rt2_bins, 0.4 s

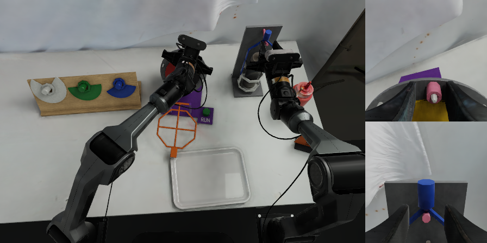R 518 -278 274, 100 2 -3, 2 -100 0, 34. L 547 -38 204, 84 -14 -53, -29 -93 -22, 28. Camera -5 -8 871, 42 0 -91, -2 -100 -1

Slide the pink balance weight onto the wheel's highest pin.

0 128 128 128 128 128 128 169 128 128 128 128 128 128 178
